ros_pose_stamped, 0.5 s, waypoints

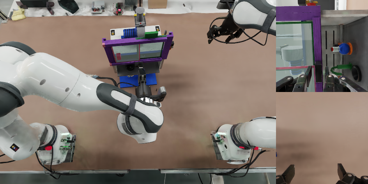R 444 -388 331, 0 0 -100, 1 -100 0, 84. L 311 15 310, 99 10 -5, -5 0 -100, 27. Camera -51 23 935, 35 0 -94, 0 -100 -1
right_pose: {position: {x: 0.4442, y: -0.3881, z: 0.3314}, orientation: {x: -1.000, y: -0.007, z: 0.000, w: 0.001}}
right_gripper: {position: 0.0837}
left_pose: {position: {x: 0.3105, y: 0.0147, z: 0.3098}, orientation: {x: -0.537, y: 0.487, z: -0.462, w: 0.511}}
left_gripper: {position: 0.0272}

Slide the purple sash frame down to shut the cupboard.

right_pose: {position: {x: 0.4445, y: -0.3881, z: 0.3313}, orientation: {x: -1.000, y: -0.008, z: 0.000, w: 0.001}}
right_gripper: {position: 0.0838}
left_pose: {position: {x: 0.3223, y: 0.0135, z: 0.2923}, orientation: {x: -0.563, y: 0.509, z: -0.435, w: 0.484}}
left_gripper: {position: 0.0205}
